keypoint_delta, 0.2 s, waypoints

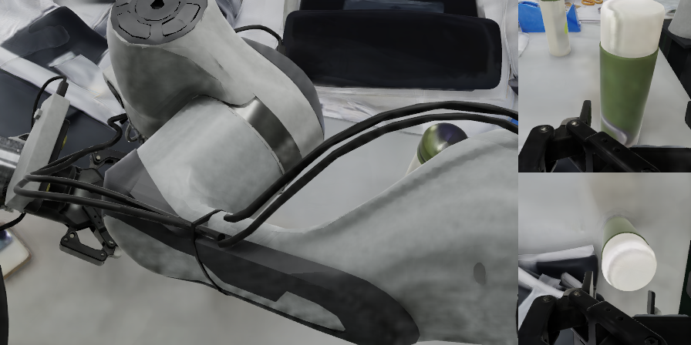R -71 710 299, 0 100 0, -13 0 -99, 87. L -137 814 312, 92 34 -18, -19 -1 -98, 88. Camera 956, 0 91 42, 100 0 0

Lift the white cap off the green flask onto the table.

R499532503500500500501500499 L530509496499504501499503501
